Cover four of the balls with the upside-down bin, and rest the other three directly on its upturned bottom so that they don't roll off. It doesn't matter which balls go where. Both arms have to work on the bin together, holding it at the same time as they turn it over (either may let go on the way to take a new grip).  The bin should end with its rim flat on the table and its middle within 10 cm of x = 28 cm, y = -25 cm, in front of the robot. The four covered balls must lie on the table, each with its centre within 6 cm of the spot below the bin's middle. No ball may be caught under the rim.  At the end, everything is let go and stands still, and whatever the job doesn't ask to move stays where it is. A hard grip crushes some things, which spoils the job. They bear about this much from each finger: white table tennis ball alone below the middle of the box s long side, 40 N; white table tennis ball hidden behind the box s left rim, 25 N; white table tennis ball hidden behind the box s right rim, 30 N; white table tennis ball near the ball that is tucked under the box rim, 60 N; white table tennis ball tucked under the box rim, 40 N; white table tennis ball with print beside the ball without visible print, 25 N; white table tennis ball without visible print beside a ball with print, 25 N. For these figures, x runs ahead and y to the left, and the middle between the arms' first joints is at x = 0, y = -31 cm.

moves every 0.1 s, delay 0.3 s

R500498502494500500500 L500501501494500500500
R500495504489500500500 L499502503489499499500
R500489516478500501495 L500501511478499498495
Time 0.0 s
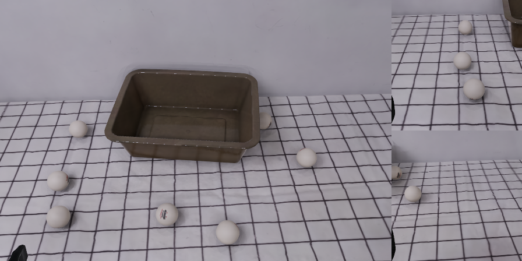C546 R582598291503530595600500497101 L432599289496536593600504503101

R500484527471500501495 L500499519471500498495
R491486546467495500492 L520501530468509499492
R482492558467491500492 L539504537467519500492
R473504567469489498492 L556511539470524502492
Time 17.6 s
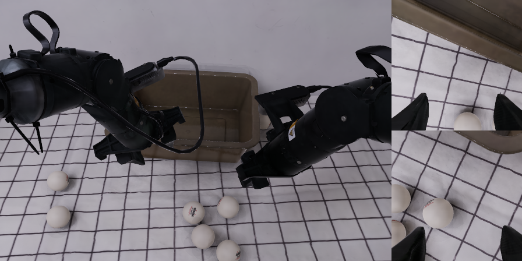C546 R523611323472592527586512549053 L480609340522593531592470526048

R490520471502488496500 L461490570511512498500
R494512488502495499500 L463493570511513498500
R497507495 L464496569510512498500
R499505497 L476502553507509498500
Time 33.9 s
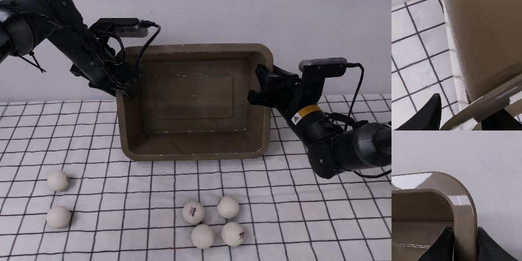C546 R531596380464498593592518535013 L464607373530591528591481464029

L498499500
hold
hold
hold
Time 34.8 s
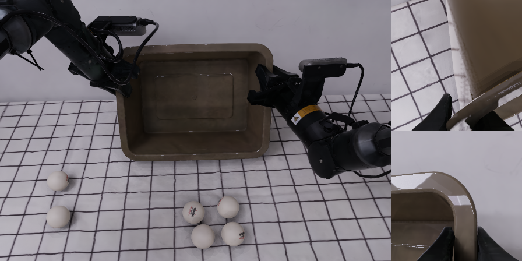C546 R531596380464498593592518535013 L463606373529591528592481465014

R500501500498500498513 L501500501501500499488
R500504500488498494519
R501500501481496491510
R503503499467499484505
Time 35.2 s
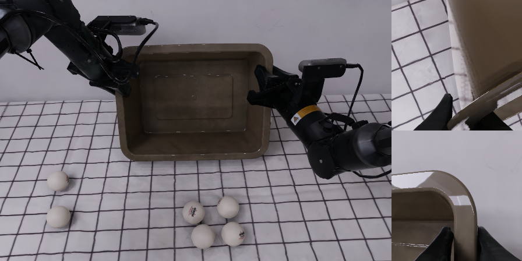C546 R531598380464500593591520535020 L463606373529592528592481465013

R509505501460504479500
R509502499468505482500
R506504495465503484500
R503501496475501490500
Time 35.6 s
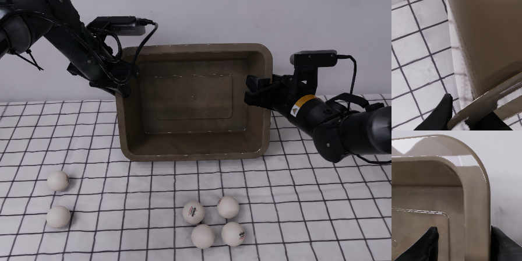C546 R530602379463532587593519533035 L463606373530591528592481465013

R505503495468501488500
R504503496475500491500
R502504494473489494500
R499503493471478499500
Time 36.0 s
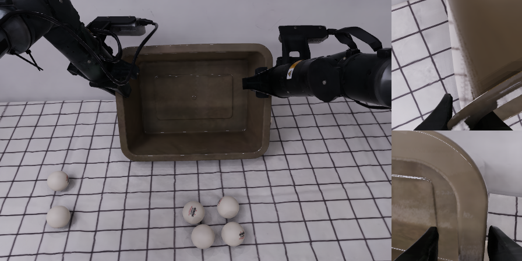C546 R531604377473565571596513524035 L463606373530591528592481465013

R500501495476480501493
R502499495483487500493
R503498498492494499500
R502497501498497500500
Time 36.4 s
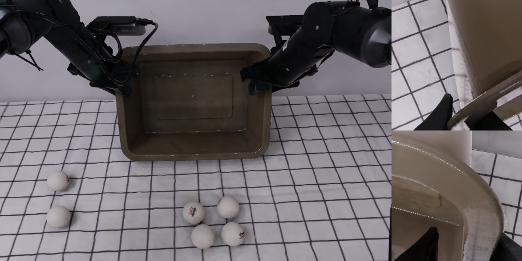C546 R530606375473588540594515531033 L463606373530591528592481465013

R503496504
R503495506
R503495506
R502495506
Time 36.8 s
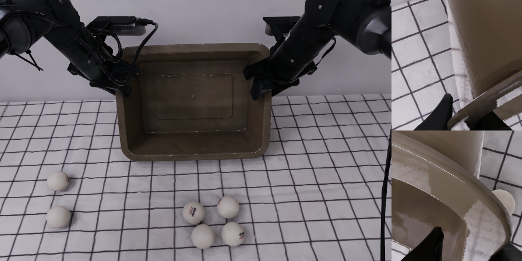C546 R531607372471592526592519536028 L463606373530591528592481465013

R502495505
R501496504
R500498502
hold
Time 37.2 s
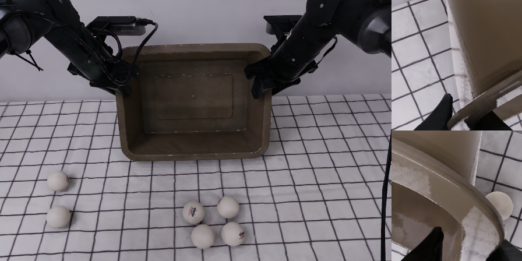C546 R531606373471592526591518536028 L463606373530591528592481465013

hold
hold
R500500501500500500471
R500500500499500500471
R499499500500500500486
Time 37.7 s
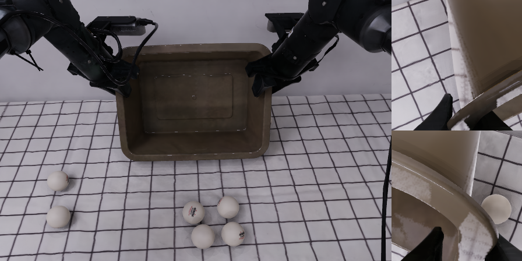C546 R531606374470592527591519537028 L463606373530591528592481465013

R499500500500500500486
R499494497502501501486 L500494497501499500490
R499489494504501502490 L501489494504499499490
R500482487511501502490 L502482487510499499490
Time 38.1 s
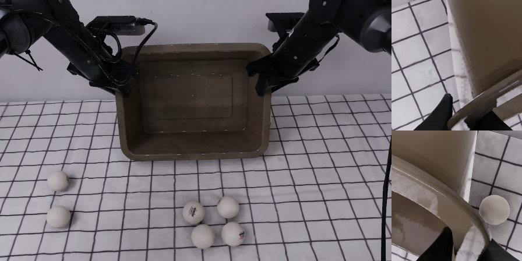C546 R532606374470592527591519537014 L463606374530591529592481465013

R502475482517501501490 L504475482516499499490
R506474475523501501490 L507475475522499499490
R510476471527500501490 L510477470526499498490
R514482465530503500490 L513483465530491500490
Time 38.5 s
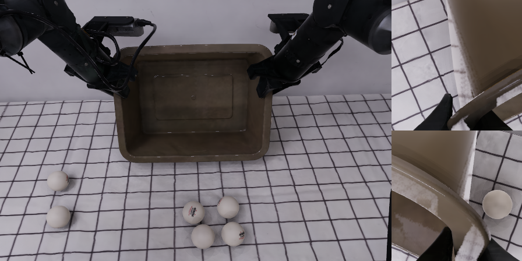C546 R532605371470591530591518537014 L463604371530590531592482464013

R517486461532507499490 L510489467528484503490
R512489475523506500490 L509489476523484500490
R508490474524500502490 L511490474525495497490
R509493467527494501490 L514492466529507496490
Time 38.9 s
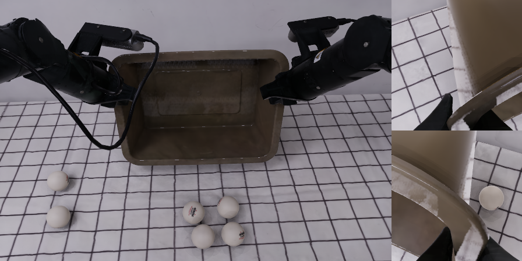C546 R535598358470578555592507539014 L467598358527578556593494463013

R509498460531493501490 L514497461531512498490
R507499460532493499490 L513500461531513500490
R504501467531495498490 L509501467530509502490
R502503471529496498490 L505502472529505502490
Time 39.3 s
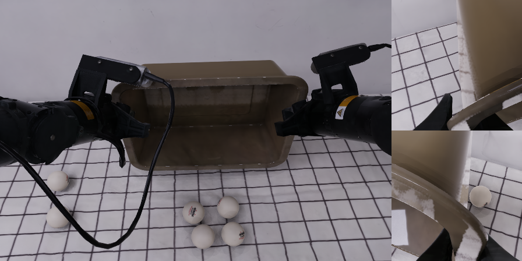C546 R539597349471564572593499538014 L469597348523563574595503468013

R500505478525498498490 L503504479524503501490
R499510483520498498490 L502509484519502501490
R500509490512499497490 L502509491512501501490
R500507495507499497490 L503508495507501501490
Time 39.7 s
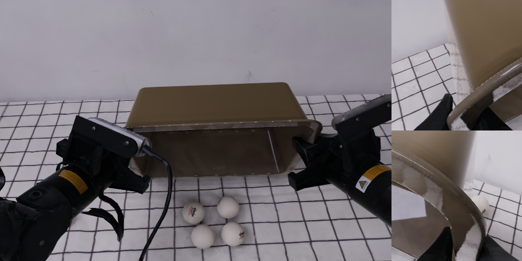C546 R541600335466536587590487540014 L472601335532536588591515460013

R500504498504499497490 L503504498504502501490
R499503498503499497490 L502502498502502501490
R499502498502499497490 L502501498
R500501498501499497490 L502501498
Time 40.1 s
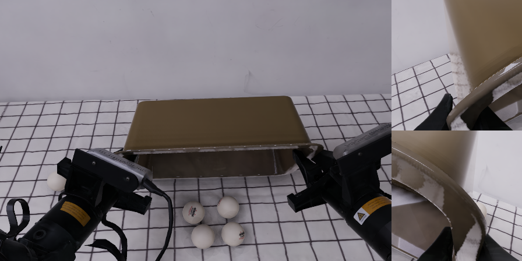C546 R541603332466525591590482539014 L472604332532525591591520462013

R500501498501499497490 L502501498
R499501498501499497490 L502501498
R499501498501499497490 L502501498
R500501498 L502501498
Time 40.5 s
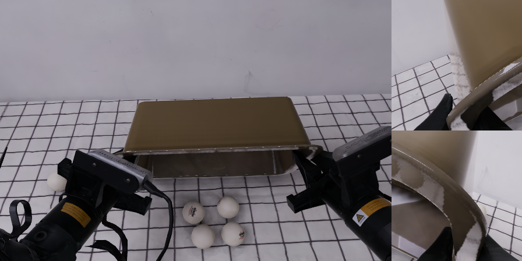C546 R541604332466524591590481538014 L472604332532525591590520463013

L502501499
hold
hold
hold
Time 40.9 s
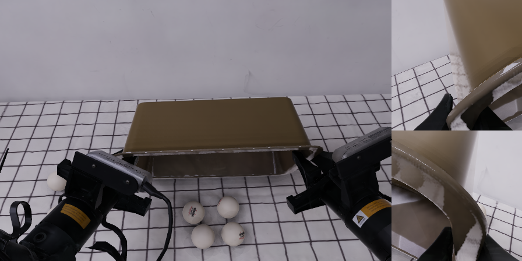C546 R541603332466524591590481538014 L472604332532524591590520463013

R500506500500500499508 L501505499501500500508
R500511500 L501509499
R500512497499501499500 L501511497499499502500
R500510495497502500500 L500512494496498502500
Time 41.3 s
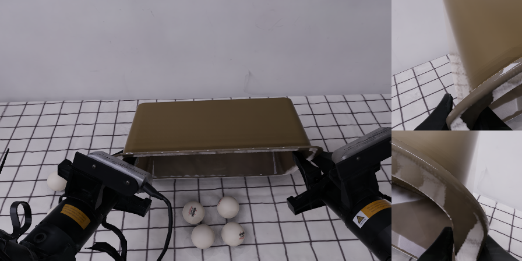C546 R541604332466524591590479539014 L472604332533524591590520462013

R501512491495503499500 L499516490494497504500
R501516489494504498500 L498520487492496505500
R503519487493504497514 L496523485491495506514
R505520486492505496508 L494525485491495506510
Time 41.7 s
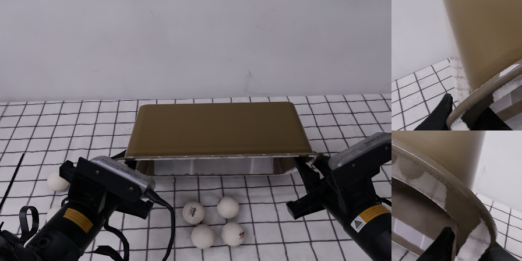C546 R541605332468523592589474538014 L473605332533521592590524463013

R508515488493498494515 L489521487492501509517
R511509491494492493511 L485517489493507512512
R509505491495484490516 L487515488493516517517
R505504489495477487511 L490513486493522519511
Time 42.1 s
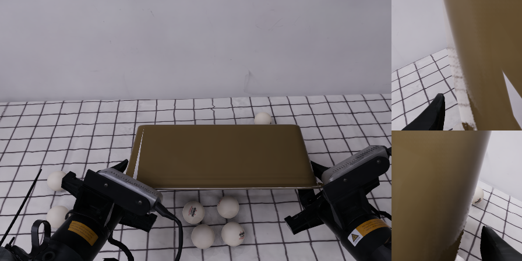C546 R541609328472528592587468537025 L474608328530525592589528464024

R505507488495475484511 L491514485493525522511
R504509487494473482506 L493515484494527524507
R499512485495473481506 L496520483494527524507
R497513485495473482500 L498521484495526524500
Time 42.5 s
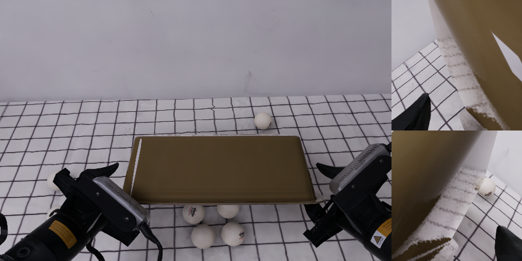C546 R544612324460538583571456555047 L471610324542535584573542446047

R497517485496477484500 L498523486497523521500
R498519487497481485500 L498525487498520520500
R498521488501485487500 L497526489502515517505
R499523491503488488500 L496528491504512516505
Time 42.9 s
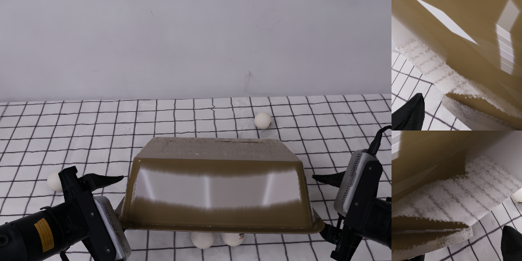C546 R544616318445552565535444575054 L471615318557550565538554425054

R500522492507490489505 L495527493508509516500
R499520492509492490505 L496525492510508515500
R500515495511492490500 L496520495512508515500
R500510499512492489500 L496515497513509515500
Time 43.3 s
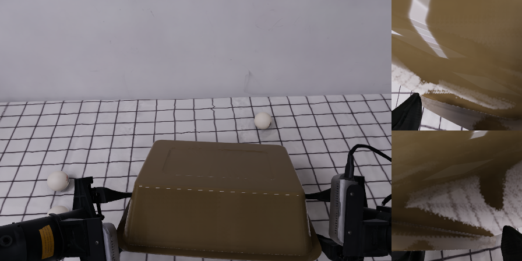C546 R543623314442560555506436577055 L472622313560558555510563423059

R499504501513489488500 L497509499514512516500
R498500501515486487500 L498506500516515518500
R500500501514484485500 L496506500515517520500
R502502501513484482500 L494508499514517523500
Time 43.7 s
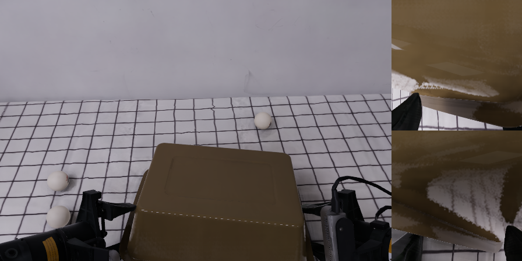C546 R544629312445562557485426566059 L471628312557560557489574434059

R502503500509486485500 L494508498510515520500
R502500502506489487500 L494507499506512518500
R504497503502495494500 L491503501502506511500
R508497503 L488502502500502506500
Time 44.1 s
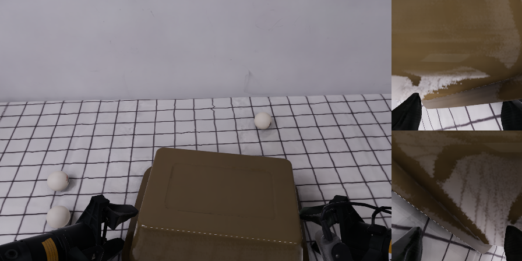C546 R545631312448564556458423548059 L470629312554561557462579452059

R512492502 L483497501499500504500
R516486503498503502500 L479492501498498503500
R512474523496517504500 L476489503494484500500
R508465542494531505500 L474489504490471498500
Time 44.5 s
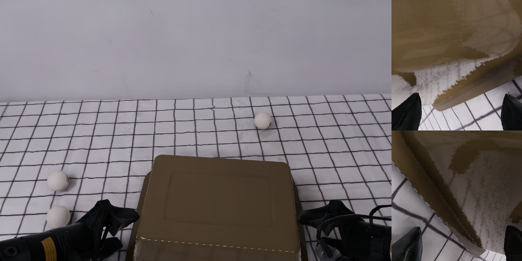C546 R546630312448566554445425538059 L469629311554564555450577461059

R504462559488544510500 L470490505486459492500
R503462565484552516500 L468493503483453488500
R501469570481555516500 L468496501481451483500
R499475573480555514500 L469498499480451480500
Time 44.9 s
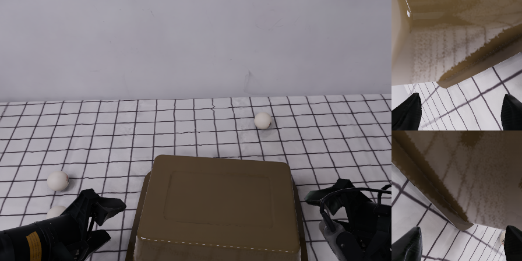C546 R549622319456566560449426544059 L464623313548564561456577454059

R498487562479555517500 L469498499479451479500
R498496549479555521500 L469497500479452479500
R498503540480554525500 L467497501478452482500
R497505537481553527500 L465499500476452484500
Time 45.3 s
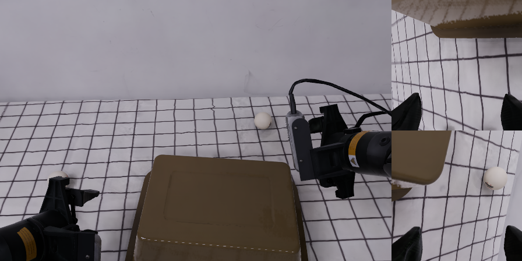C546 R547612344483573566489432572059 L456620314527568568499571430059

R494508536481553529500 L469502498477452483500
R493509535481552530500 L475504495478452480500
R493512535480551530500 L478507494480451478500
R493514535480550530500 L480509493480451477500
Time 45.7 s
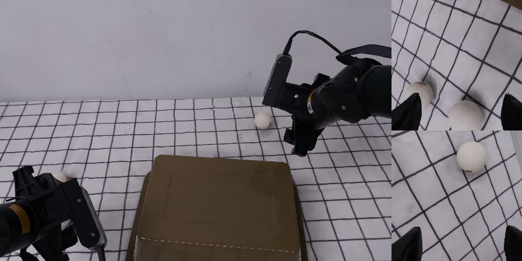C546 R545613359499584554542451576059 L446617316508578562546552428059

R494512528483541526500 L483510493481452476500
R495510520486533522500 L486510492481454475500
R498505510491522514500 L491509492484462479500
R500500504495514508500 L495508492487470483500
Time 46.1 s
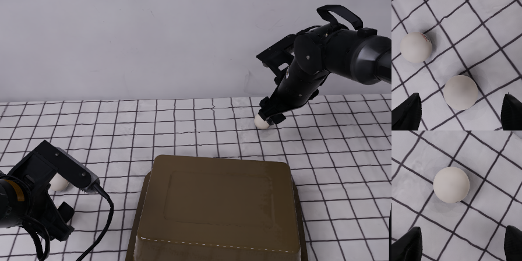C546 R541618372496593537584483551059 L440618317498587549585527455059

R501496501497510504500 L498506492490482489500
R501495501499509503500 L500505493493490494500
R502495500499508503500 L501504493494494496500
R502495500499508503500 L502503493495495497500
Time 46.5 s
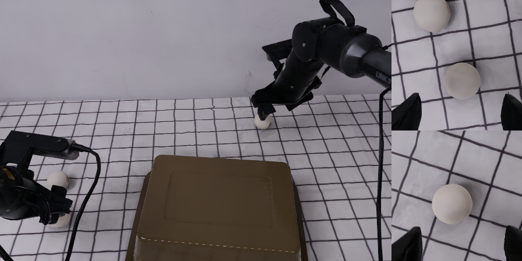C546 R540622376491595530593497537059 L436619317500593538599505488059

R501496500499506503500 L502503493495496497500
R502496500500505502500 L502503493495496497500
R502497501500503501500 L501503495496497498500
R501497501 L501502497498498498500
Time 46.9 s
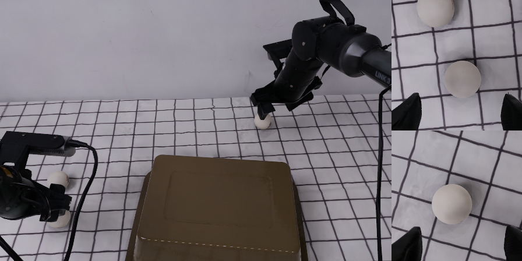C546 R540622376491595529594499533059 L436620316500593536600503492059

R500497500
hold
hold
hold
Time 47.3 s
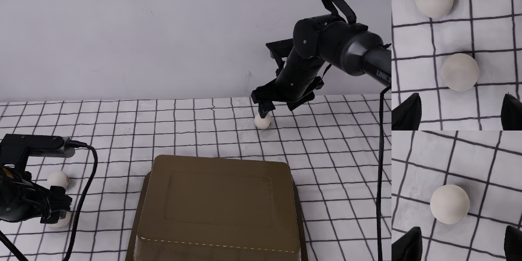C546 R540621376491595529596500529059 L436620315501595533600500495059

R492514505 L499516506
R484529510 L499531513
R485538513 L499537516
R487542512 L500537515
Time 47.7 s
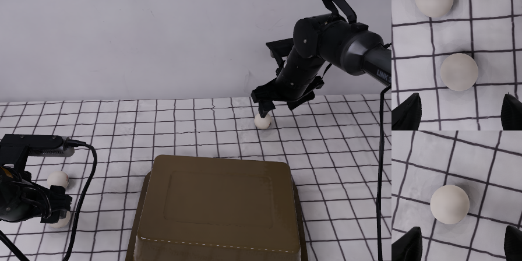C546 R540621376491595529596500529059 L436621315502595532600500495059

R491534511501499500496 L500528511
R494526511 L500521508
R496514508502499500492 L500511505501500501495
R497507506502499500492 L500505502501500501495
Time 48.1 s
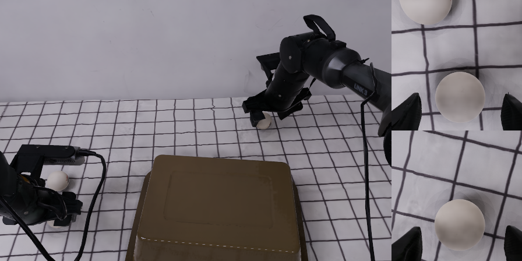C546 R537632378491596527596501529058 L436632319502595531600499495059

R497503504502499500492 L500501501501500501492
R497503504502499500492 L500500501502501501492
R498503503501499500492 L501499501502501501492
R498503503501499500494 L501499501502501501492
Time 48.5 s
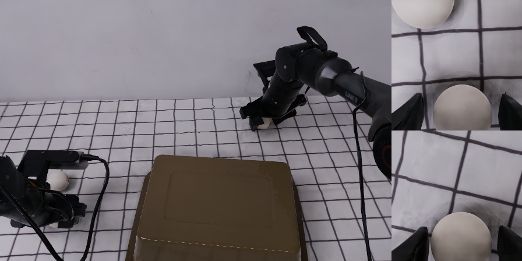C546 R536636380491596528596501529048 L436636321502595531600499496054

R498502501 L501499499501501500492
R499500500 L501499499500501500494
R500489495 L501487495
R502477490 L501475491
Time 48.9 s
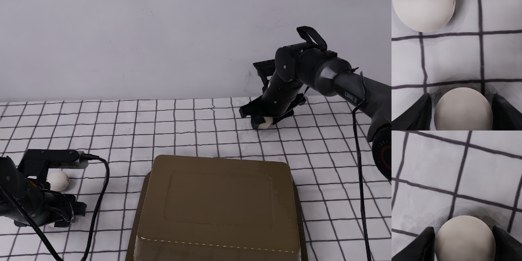C546 R536636381491595529596501529039 L436636321501595532600500496042

R498464466500495499500 L524463489500508500500
R493455445500491499500 L546456489499516500500
R488455430500488500500 L565456492499522500500
R483458425501486500500 L573457494500523500500
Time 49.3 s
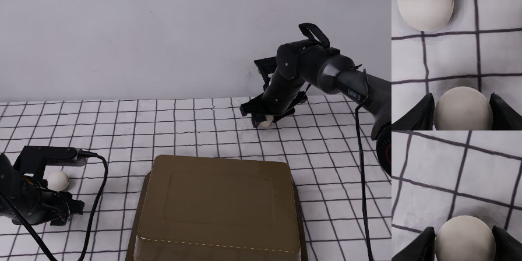C546 R536634380490595529596501529039 L436633321501594533600500496039

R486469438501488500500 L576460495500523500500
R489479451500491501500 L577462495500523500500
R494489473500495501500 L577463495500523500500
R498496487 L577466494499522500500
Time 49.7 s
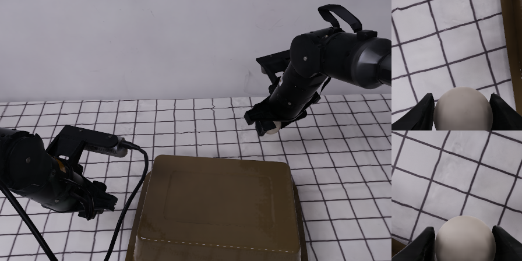C546 R534617357488595528591500540039 L458618318510595531596500470039

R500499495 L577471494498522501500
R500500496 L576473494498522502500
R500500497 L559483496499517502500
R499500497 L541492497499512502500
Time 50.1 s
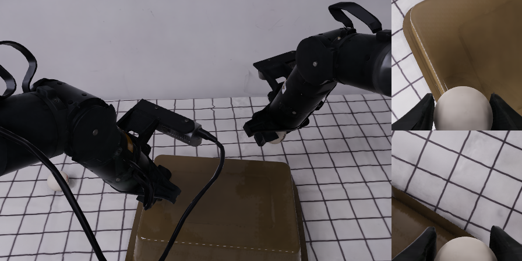C546 R531612349486595528589500545037 L485606317519594528584500446039

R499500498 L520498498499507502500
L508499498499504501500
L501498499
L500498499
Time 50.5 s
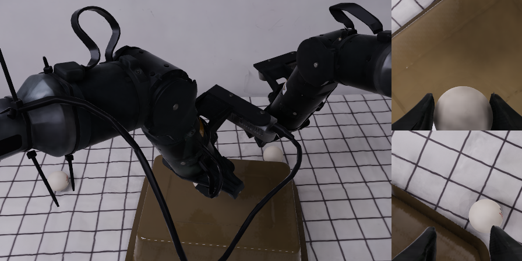C546 R531612348486595527589500546037 L504601317523594524573500432039

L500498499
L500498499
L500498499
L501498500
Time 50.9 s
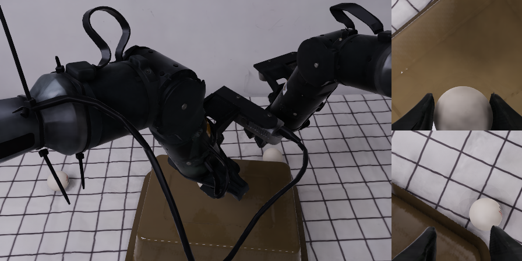C546 R531612348485595527589500546037 L505602317522595523572500430039

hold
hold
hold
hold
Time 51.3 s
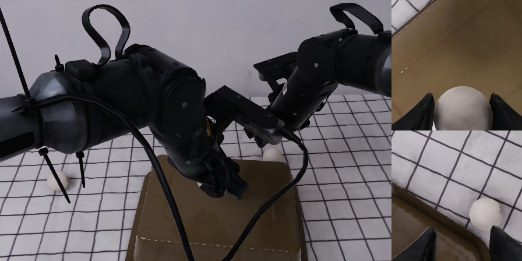C546 R531612348485595527589500546037 L505601317522595523571500430039

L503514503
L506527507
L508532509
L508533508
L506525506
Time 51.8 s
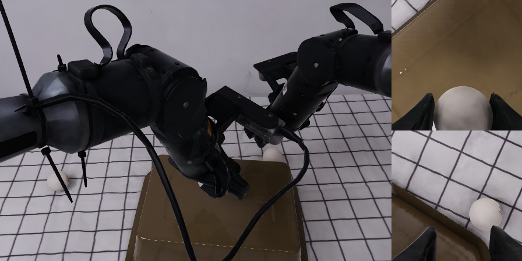C546 R531612348485595527589500546037 L505602317522595523571500430039

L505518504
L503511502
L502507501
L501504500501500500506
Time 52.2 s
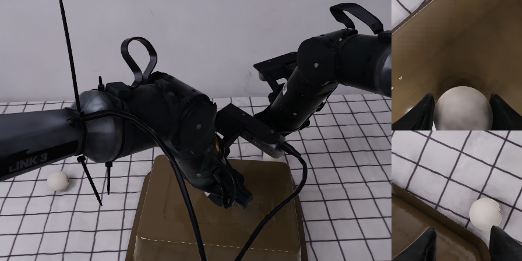C546 R531612348485595527589500546037 L508612319522595522571500430039

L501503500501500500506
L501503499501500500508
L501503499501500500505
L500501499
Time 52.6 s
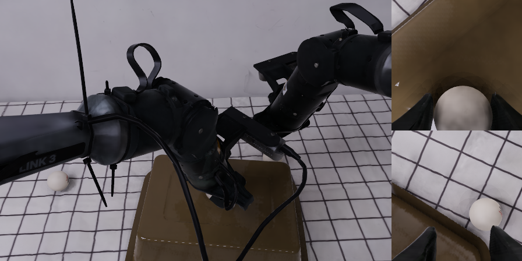C546 R531612348485595527589500546037 L508613320522595522571500430041

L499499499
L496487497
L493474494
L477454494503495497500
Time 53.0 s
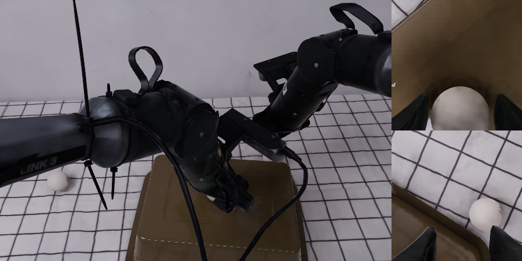C546 R531612348485595527589500546037 L508614320522595523571500430048

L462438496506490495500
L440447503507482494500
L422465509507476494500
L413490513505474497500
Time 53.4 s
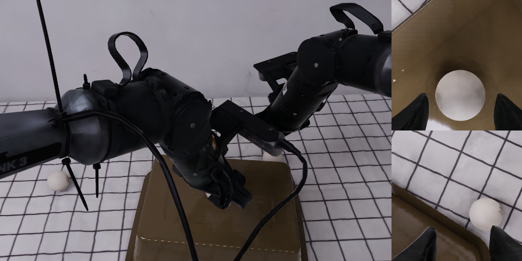C546 R531612348485595527589500546037 L506606318524594525572500431048

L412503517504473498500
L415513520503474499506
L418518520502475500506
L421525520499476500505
